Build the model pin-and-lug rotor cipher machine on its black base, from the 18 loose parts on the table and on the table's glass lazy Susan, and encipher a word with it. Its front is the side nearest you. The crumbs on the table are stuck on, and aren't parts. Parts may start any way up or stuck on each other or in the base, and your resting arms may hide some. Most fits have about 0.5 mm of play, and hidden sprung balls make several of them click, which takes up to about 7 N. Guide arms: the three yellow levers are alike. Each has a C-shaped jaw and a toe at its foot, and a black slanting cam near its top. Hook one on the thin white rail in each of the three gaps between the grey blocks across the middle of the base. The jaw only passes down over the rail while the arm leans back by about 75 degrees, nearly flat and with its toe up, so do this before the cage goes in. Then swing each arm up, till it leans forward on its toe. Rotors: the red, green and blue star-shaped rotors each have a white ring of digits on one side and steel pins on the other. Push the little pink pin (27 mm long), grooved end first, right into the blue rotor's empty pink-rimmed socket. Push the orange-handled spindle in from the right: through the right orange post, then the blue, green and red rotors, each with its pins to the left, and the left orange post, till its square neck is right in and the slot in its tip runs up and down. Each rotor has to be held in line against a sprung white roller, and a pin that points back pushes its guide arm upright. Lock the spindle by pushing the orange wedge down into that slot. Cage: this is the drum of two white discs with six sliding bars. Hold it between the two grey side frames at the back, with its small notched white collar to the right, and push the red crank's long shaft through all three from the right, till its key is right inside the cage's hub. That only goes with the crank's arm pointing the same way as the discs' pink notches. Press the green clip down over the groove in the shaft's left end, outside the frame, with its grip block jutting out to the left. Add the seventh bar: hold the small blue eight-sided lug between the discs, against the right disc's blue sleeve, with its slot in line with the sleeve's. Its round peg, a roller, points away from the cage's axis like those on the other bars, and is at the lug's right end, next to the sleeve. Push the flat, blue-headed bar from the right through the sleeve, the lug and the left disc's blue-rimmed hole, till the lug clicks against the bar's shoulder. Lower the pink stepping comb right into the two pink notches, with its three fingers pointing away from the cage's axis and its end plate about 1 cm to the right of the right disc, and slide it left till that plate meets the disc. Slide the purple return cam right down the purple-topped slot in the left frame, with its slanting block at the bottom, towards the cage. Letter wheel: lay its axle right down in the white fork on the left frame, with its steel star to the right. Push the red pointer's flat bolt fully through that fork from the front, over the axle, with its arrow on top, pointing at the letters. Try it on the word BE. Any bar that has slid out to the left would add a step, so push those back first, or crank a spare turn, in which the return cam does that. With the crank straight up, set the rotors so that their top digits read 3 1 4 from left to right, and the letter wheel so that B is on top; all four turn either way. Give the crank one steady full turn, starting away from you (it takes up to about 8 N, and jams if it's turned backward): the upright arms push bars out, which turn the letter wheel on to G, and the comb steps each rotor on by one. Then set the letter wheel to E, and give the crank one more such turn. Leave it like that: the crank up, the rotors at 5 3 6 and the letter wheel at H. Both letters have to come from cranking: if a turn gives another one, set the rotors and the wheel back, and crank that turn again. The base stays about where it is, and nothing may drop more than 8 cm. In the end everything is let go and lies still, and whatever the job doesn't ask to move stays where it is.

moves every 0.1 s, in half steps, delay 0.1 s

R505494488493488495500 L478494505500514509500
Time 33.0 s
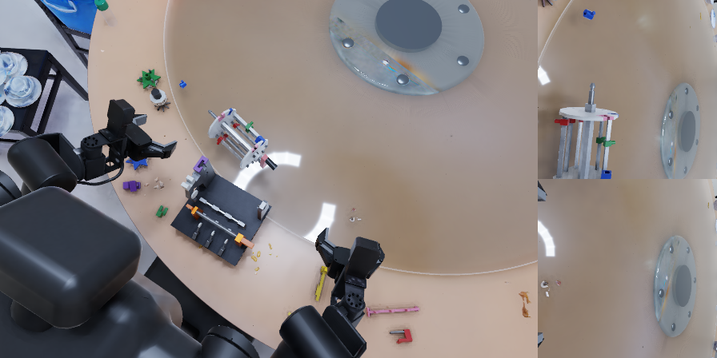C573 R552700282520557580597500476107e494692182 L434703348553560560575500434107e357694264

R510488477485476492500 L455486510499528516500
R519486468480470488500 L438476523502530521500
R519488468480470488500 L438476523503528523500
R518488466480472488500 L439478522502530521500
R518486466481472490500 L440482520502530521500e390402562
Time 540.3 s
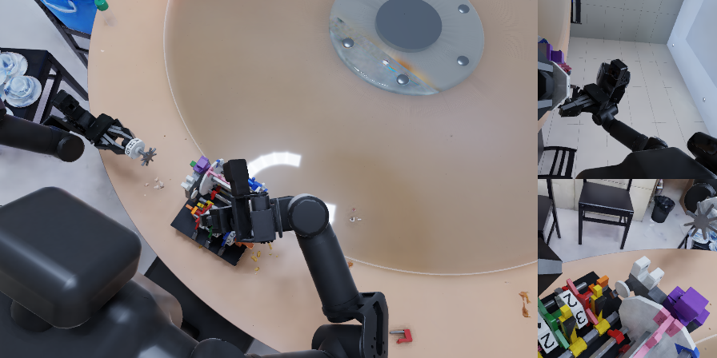C573 R463708287432573509569559541000e540676223 L413699334584473452450499413026e343655325

R493510483525468492500
R493510486524470494500e489512501
R493510486524470494500e510492493
R498510483525470492500
R495510482522470491500
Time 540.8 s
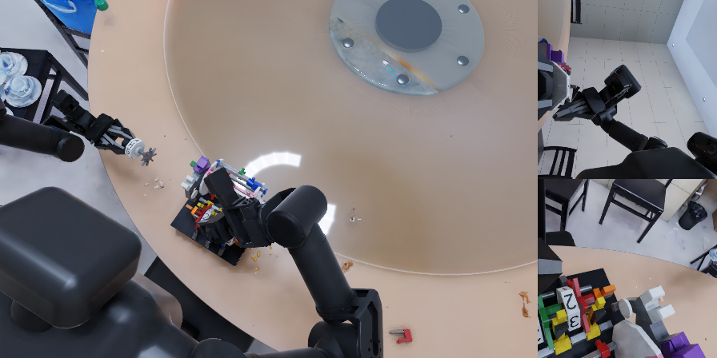C573 R462711284435576507558542570000e541674224 L413699334584473452450499413026e343655325

R494506485513482495500e536460495
R496508488507488496500e538454499
R505514493506490495500
R500512491507488496500
R499510489507490496500
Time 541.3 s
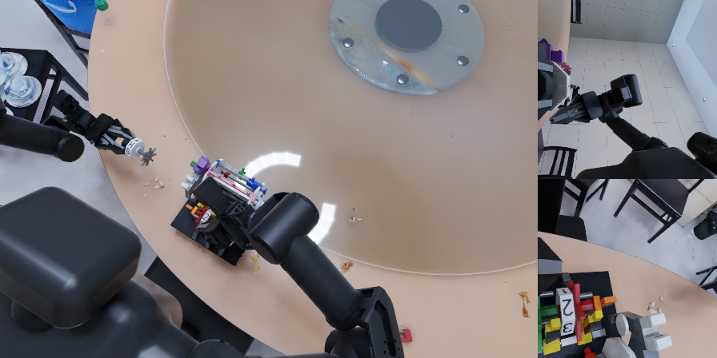C573 R461713282437577507550534579000e546668223 L413699334584473452450499413026e343655325

R499510489507490496500e520472499
R498508492505492497500e518472500
R503506496504496498500
hold
hold
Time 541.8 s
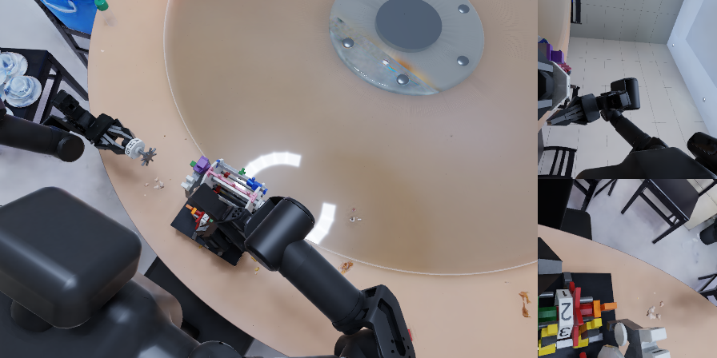C573 R461714281437578507547531583000e549664222 L413699334584473452450499413026e343655325

hold
hold
R504514498
R505526497
R504534495
R501532497
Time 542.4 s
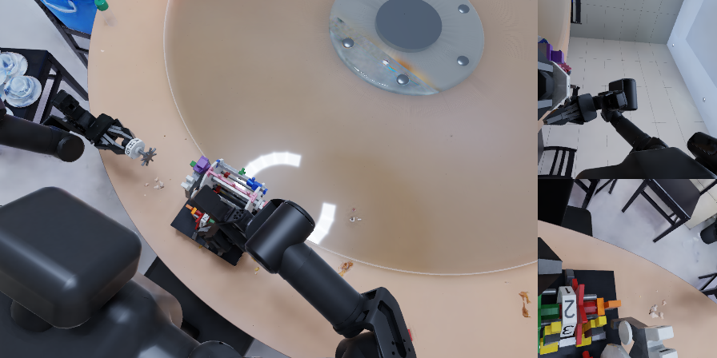C573 R462718281438578507547530583000e549664221 L413699334584473452450499413026e343655325

R507514510
R514496522
R516490530
R515492528
R516496526
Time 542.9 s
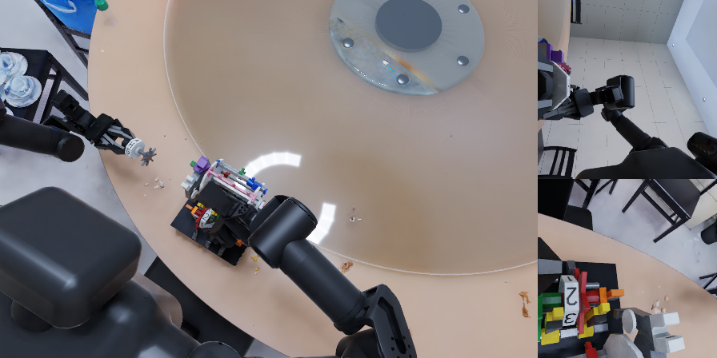C573 R464719285437577506547531583000e549664222 L413699334584473452450499413026e343655325

R516498526
R512498519
R502484504e506488511
R495470494
R499480498
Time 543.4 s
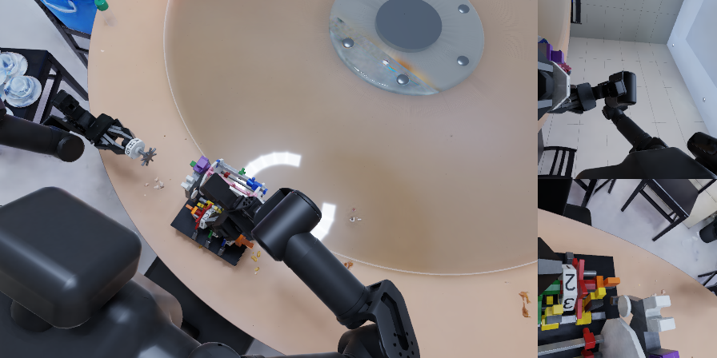C573 R465715287437578506547531583000e550662224 L413699334584473452450499413026e343655325

R502492504
hold
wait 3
R515482499500500500540
R530464498500500500540
R551468489506488495540
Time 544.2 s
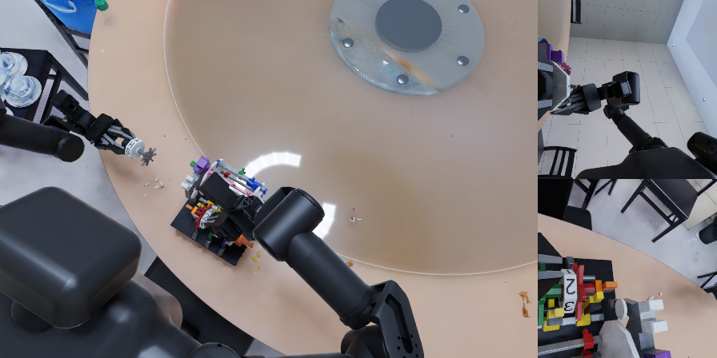C573 R468711287437577506547531583027e552658223 L413699334584473452450499413026e343655325

R558478481511478490533
R557492471513470486521
R555500467515466485511
R558506459513466486500
R562508459511468487500
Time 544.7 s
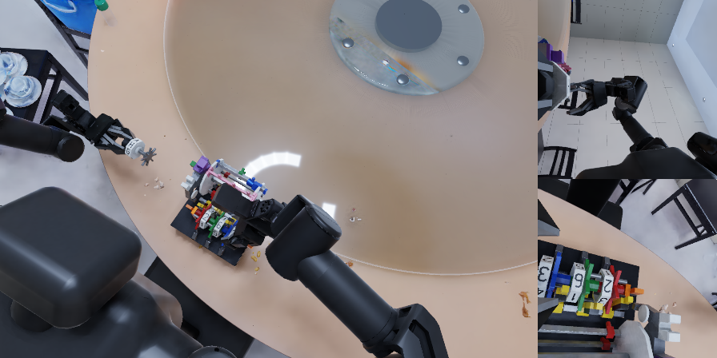C573 R483708281445584501525515596059e557646213 L413699334584473452450499413026e343655325

R538506474505482493500
R538508474505482493500
R551508467511474490500
R547510469507482492500
R547510469505482493500
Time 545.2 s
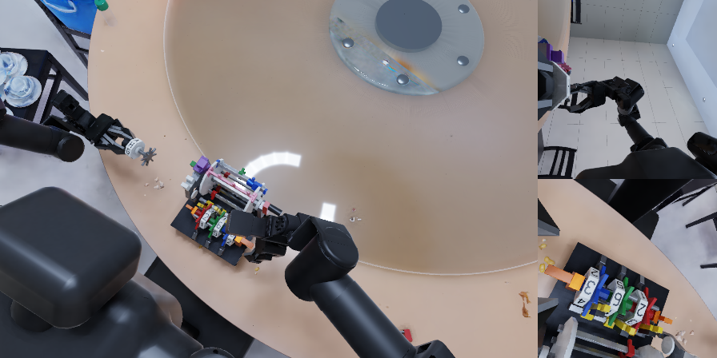C573 R494710274452588498507506600059e557639201 L413699334584473452450499413026e343655325

R556510464509476491500
R554512465507480492500
R553512463507482492500
R559514462508478489500
R559514462506480490500
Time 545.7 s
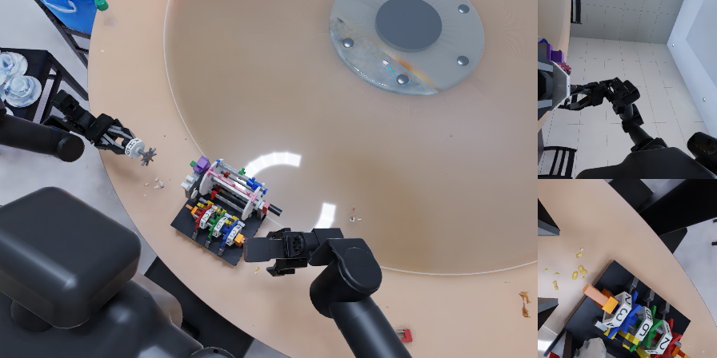C573 R508712266460592497486497599059e556633191 L413699334584473452450499413026e343655325

R558514463507480492500
R562514459507478492500
R561514462507480492500
R561516462509480491500
R563516461509478491500
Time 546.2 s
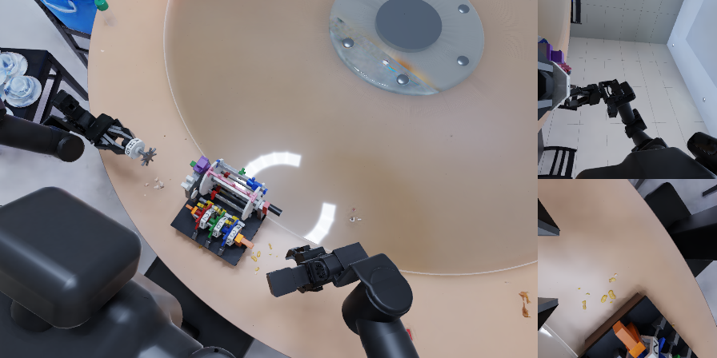C573 R524715256469595498463490592059e553627183 L413699334584473452450499413026e343655325

R562516459507480492500
R563516461509480491500
R565516460509480491500
R563514461507480492500
R563514461509478491500
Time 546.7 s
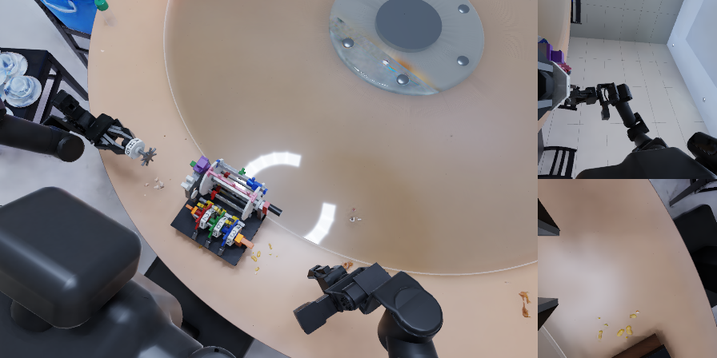C573 R538719248476597501447486583059e551624179 L413699334584473452450499413026e343655325

R564516462509478491500e493502486
R564514462509480491500e493504486
R564514467511480490500
R565514464511478490500
R558514463509480491500
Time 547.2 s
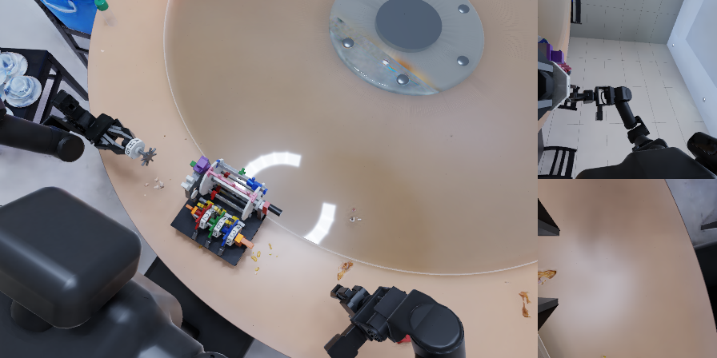C573 R554723239484598506429484568059e549624176 L413699334584473452450499413026e343655325

R558514463509480491500
R559516462509478491500
R554514465507480492500
R551514464509478491500
R555516463511476490500
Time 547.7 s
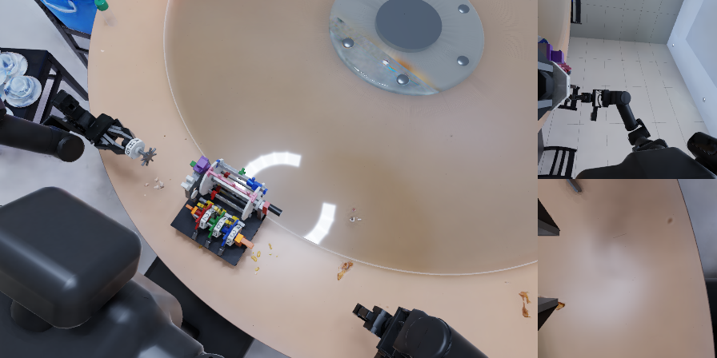C573 R569727230491599512415486551059e547622173 L413699334584473452450499413026e343655325

R544516468508480494500
R544518468507478492500
R553520463511474490500
R538518465505482493500
R538520465507480492500
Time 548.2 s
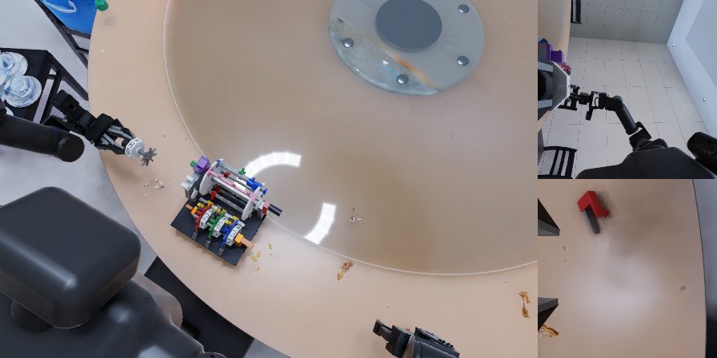C573 R583731223496598521405490528059e545621170 L413699334584473452450499413026e343655325

R549522468512472489500
R533518463505484493500
R525516469504484495500
R532516479508478494500
R531520473505482493500e498512496
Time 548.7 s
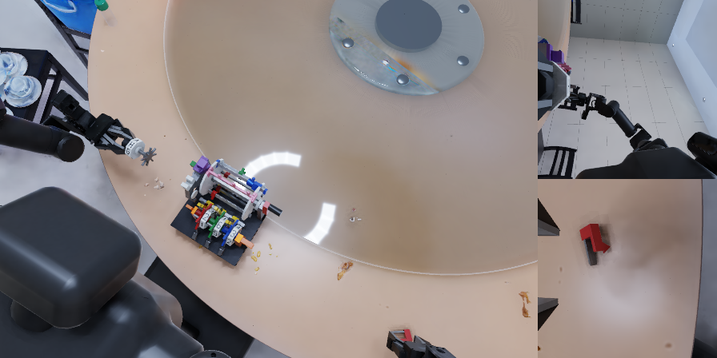C573 R592735218498596528400496508059e544621169 L413699334584473452450499413026e343655325

R521518480503486494500e499514498
R519512488504490495500
R517510489504492498500
R514510488502494499500
R511510490501496497500
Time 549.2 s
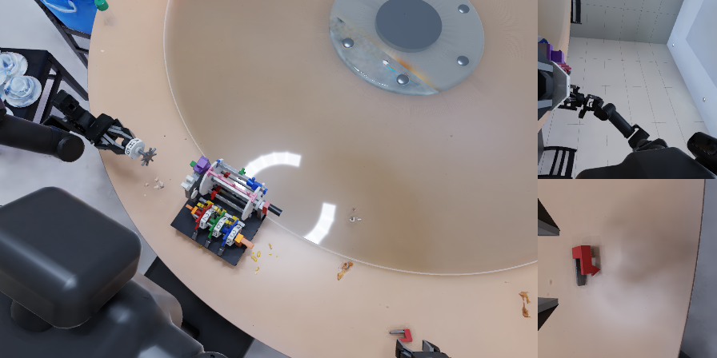C573 R597737215499595532400499499059e545623169 L413699334584473452450499413026e343655325

R507510492501496497500
R509508491501496497500
R509508491502496499500
R506508490500496500500
R503506492
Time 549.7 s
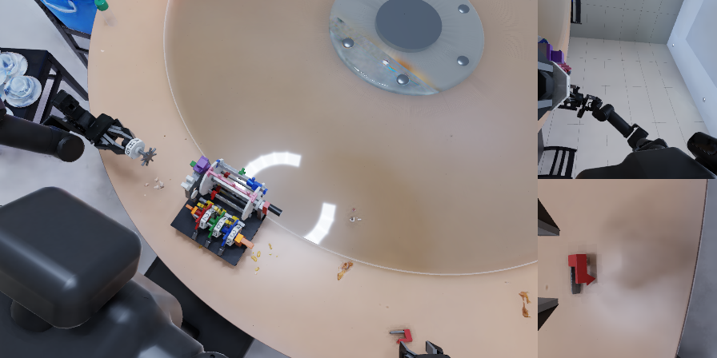C573 R599739214499594534400500496059e545624170 L413699334584473452450499413026e343655325

R502504495
R500502496
R498502496
R498502496
R498502496
R498502496
hold
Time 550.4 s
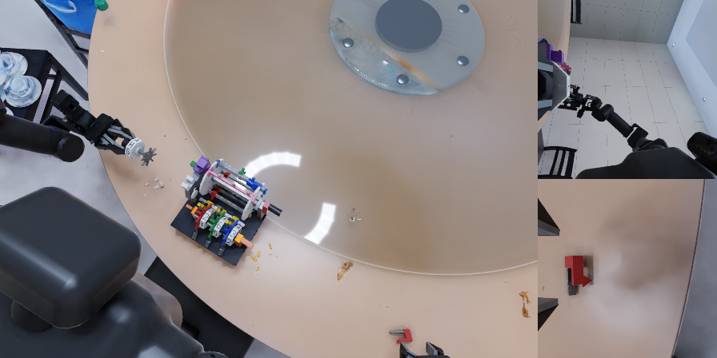C573 R599739214499594533400500496059e546625171 L413699334584473452450499413026e343655325

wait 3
R499520507500498496500
R497534513498496492500
R492538515499496494500
R495528512500498496500
R499524507
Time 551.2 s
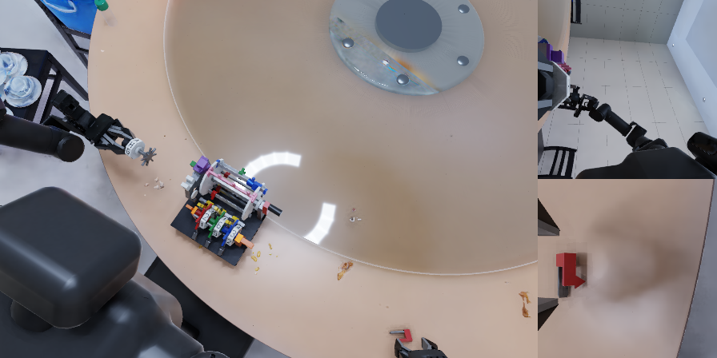C573 R598745216503595532400505494059e548627173 L413699334584473452450499413026e343655325

R501520506
R501516506
R502514504
R503510505
R502510504
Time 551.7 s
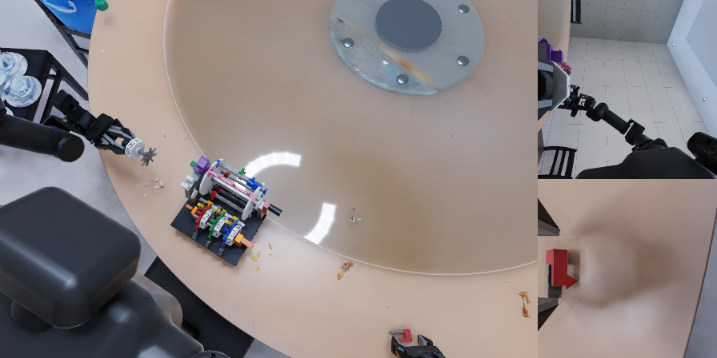C573 R598749217503595532400505493059e549629176 L413699334584473452450499413026e343655325

R501510506
R501512506
R502508504
R503502501500500500460
R503500501499500498460
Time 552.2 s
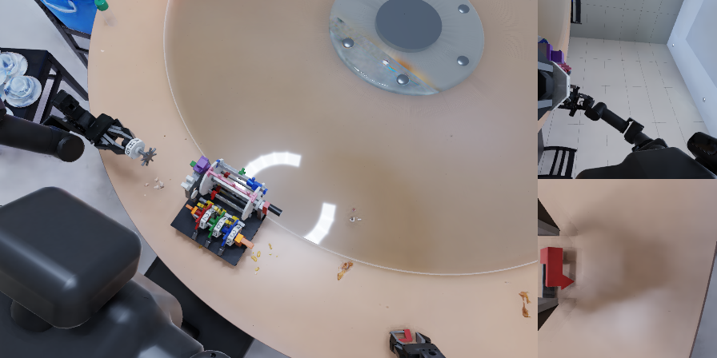C573 R598751218503595532400505493049e550630178 L413699334584473452450499413026e343655325

R501500502500500500460
R499500503500500500464
R499500503500500500464
R499500503500500500464
hold
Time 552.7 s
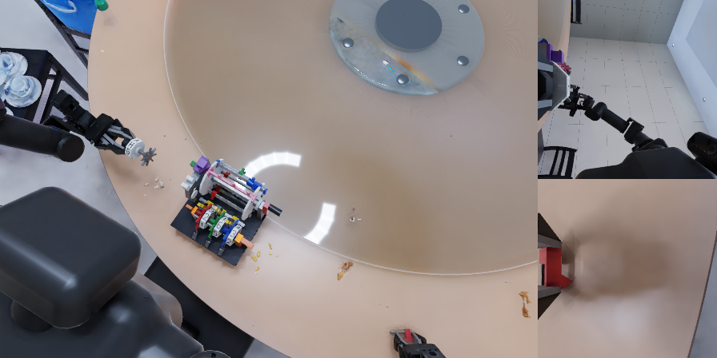C573 R598751218503595532400505494037e550629177 L413699334584473452450499413026e343655325

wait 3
R501492502
R500484500
R502458499
R504440498
R506456503
R505482504
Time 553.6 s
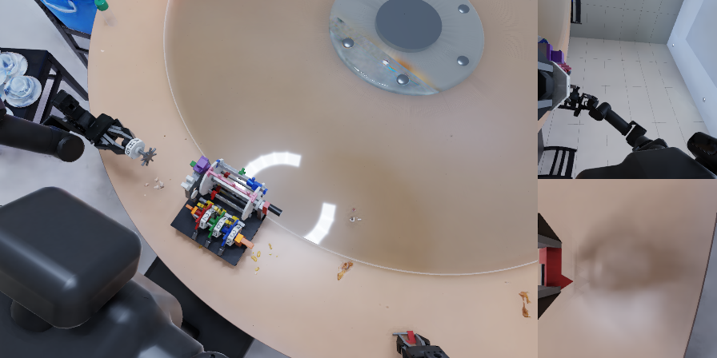C573 R598743218503595532400505493037e547626173 L413699334584473452450499413026e343655325

hold
R503498496
R503498496
R504498498
hold
hold
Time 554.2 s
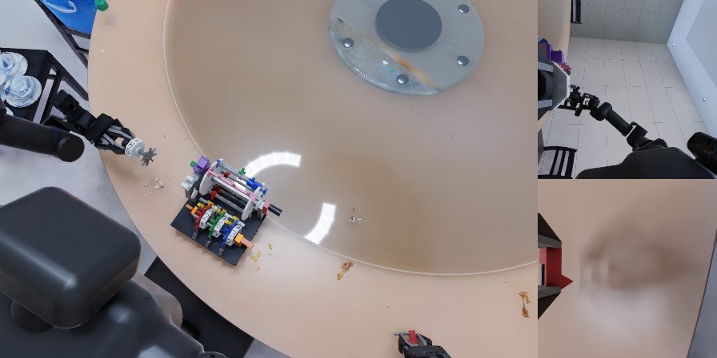C573 R598743218503595532400505494037e547626172 L413699334584473452450499413026e342655325

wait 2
R492496502497508504490 L522486486
R485492506494516510490 L547472473
R481488512494518510490 L555462467
R488492511497510506490 L531476482
R488494508497512506490 L533488481
R483496507494518510490 L551494472
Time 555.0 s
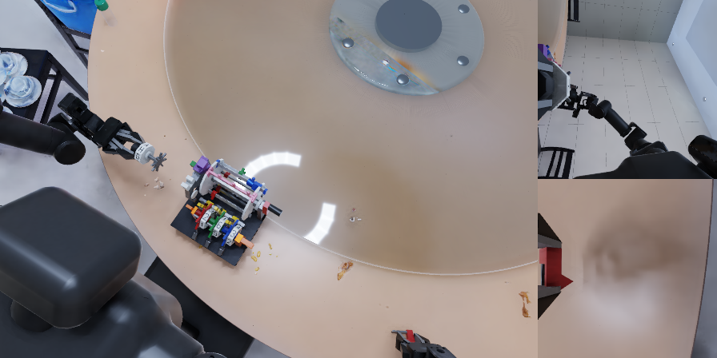C573 R595741218499597526400497509037e547625172 L425694327584474453451499413026e343653326

R480492513492518511490 L562490463
R486496512497510506490 L538492478
R487496514497512506490 L538504478
R478496509491518509490 L551518472e521528501
R474494516492520511490 L559522462e528536501
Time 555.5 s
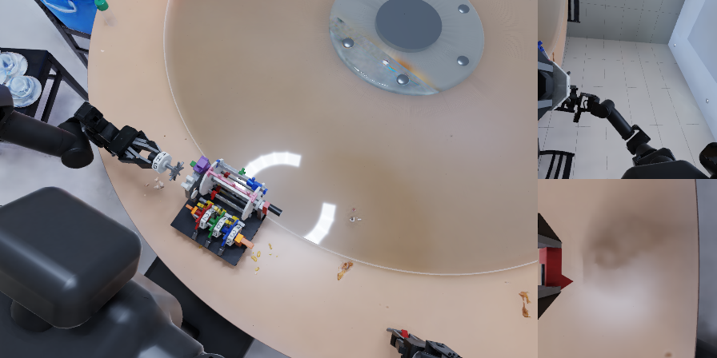C573 R590740220495598521403491523037e548625174 L437695321584474452450499414026e347656328

R467494519491524514490 L535534480
R462494518488528515490 L513544491
R456494523489528517490 L501532497
R456494523489530517490 L501512497
R455496521487530518490
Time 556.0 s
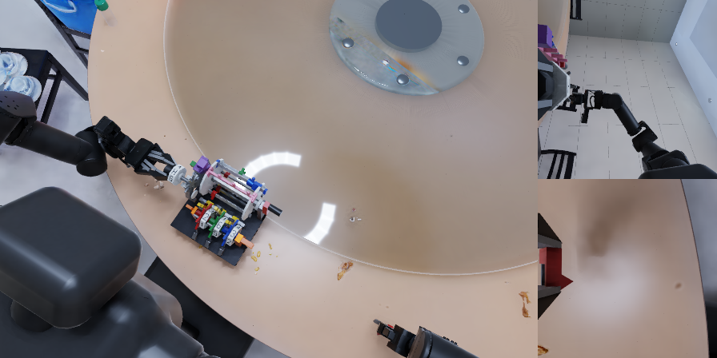C573 R578738225484598513416479551037e551627179 L441702318584474452450499413026e352663327

R453496522486528516490
R450498521486528516490 Le490504489
R449500520487530518490 Le488506490
R447502516487530518490
R444504513486530516490
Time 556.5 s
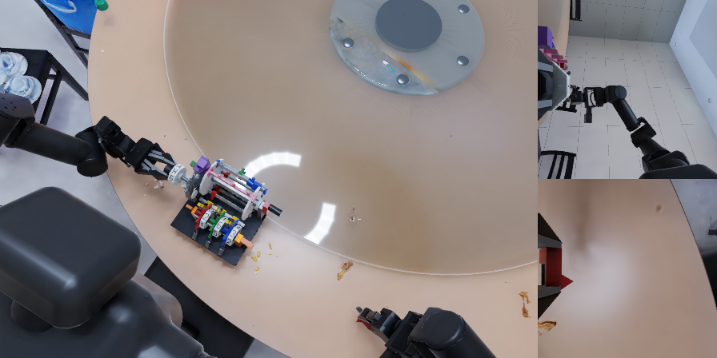C573 R565737231472595509438475574037e553629184 L441702318584473452450499413026e351663326

R442506514485530519490
R442506514485530519490
R442508514484528517490
R439508513487528518490
R438510514487528518490
